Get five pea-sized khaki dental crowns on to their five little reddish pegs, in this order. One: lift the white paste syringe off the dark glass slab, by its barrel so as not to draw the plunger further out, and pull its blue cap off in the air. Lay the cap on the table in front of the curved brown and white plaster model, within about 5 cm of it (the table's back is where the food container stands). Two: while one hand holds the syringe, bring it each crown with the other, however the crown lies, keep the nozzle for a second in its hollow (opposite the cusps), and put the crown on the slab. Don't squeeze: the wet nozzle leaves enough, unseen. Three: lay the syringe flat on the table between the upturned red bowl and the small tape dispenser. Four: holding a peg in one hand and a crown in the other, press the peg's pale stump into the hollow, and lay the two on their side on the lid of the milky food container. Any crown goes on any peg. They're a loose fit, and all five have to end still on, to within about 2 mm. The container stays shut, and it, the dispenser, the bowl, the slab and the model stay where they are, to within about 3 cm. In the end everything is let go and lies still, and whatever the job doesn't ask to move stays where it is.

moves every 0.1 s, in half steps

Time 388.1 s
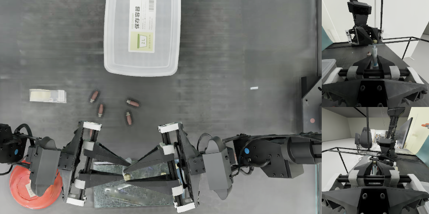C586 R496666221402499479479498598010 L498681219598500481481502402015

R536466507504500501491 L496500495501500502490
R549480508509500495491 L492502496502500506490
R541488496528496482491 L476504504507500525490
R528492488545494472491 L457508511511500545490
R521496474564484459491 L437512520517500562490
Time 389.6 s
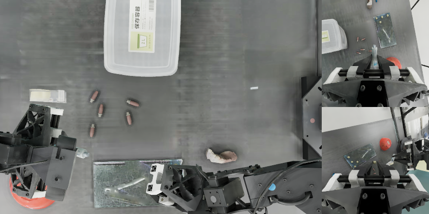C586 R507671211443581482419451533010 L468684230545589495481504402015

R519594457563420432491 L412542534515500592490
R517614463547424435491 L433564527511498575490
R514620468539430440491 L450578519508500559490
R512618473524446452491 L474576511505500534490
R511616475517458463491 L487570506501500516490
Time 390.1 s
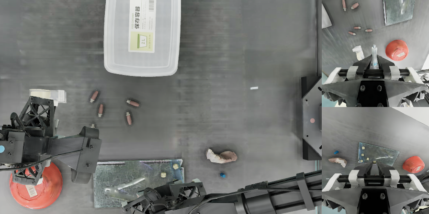C586 R511699205492600496405491471010 L457696234504600500481501402015

R506594481507474478491 L494546502501502508490
R502576487503488490491 L490532501501502508490
R498542488 L488522502501502508490
R498518488 L489518504503502508490
R499504490 L488516502500502506490
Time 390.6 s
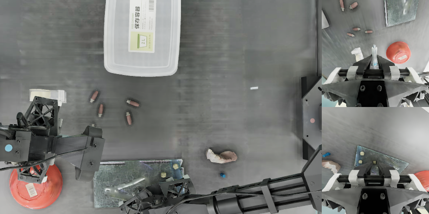C586 R511712204499600498407498464010 L457699234504600501481501402015

R502504493 L488516502501502508490
R504504492 L492512501
R506502492 L494508500
R506502492 L496502499
R506502492
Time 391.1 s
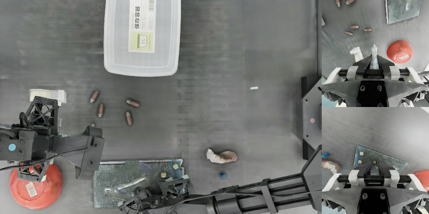C586 R511712204499600498407498464010 L456701235500600501480501402015

R504504494
R504502494
R506504494
R506502492
R506502492
R506502492
R506502492
R504502494
R504502494
R506504494
R506502492
R504502494
R504502494
R504502494
R506502492
R506502492
R506502492
R506504494
R506502492
R504502494
R504504494
R506502494
R506502492
R506502494
R504502492
R506502492
R506502494
R506502492
R506502494499498498515
R506502492499498498515
R506502494499498498512
R504496494
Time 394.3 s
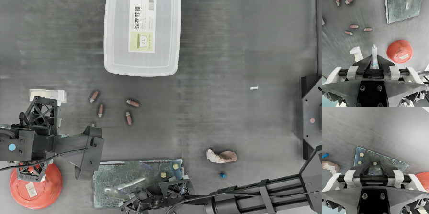C586 R511714203499600498407499463023 L456701235500600501480501402015

R501494497
R502494499
R499496498
R500474500 L498510501500498500490
R500452500 L498516501
R499422498499486503500 L492532503500494500490
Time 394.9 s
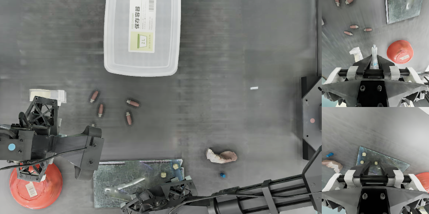C586 R513712203501600499407501463024 L456702235501600501480501402015

R499402496498472505500 L491544503500492500490
R506418494498446507500 L491552503500490500490
R512442492498426507500 L487554505501490502490
R520470491498404505500 L489544504501490502490
R530484494499394504500 L491534503501492502490
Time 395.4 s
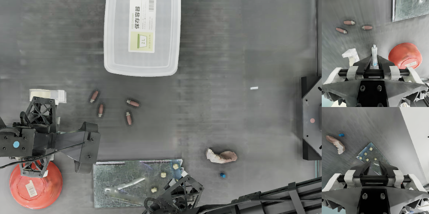C586 R517699202500600498442498418024 L454712235501600501486501401015

R534492499501392504500 L493520504
R532492495499392504500 L495512504
R528492497501404502500 L495506504
R525494498501416502500 L497506503
R517498500501444502500 L497506503
